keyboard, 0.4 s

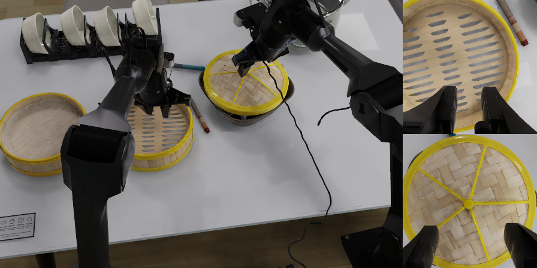R 135 796 798, -20 93 32, 85 0 52, 60. L -95 833 687, 3 98 18, 98 1 -21, 21. Camera 966, 1 80 60, 100 -1 0

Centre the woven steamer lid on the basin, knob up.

R> d5 r3 s9
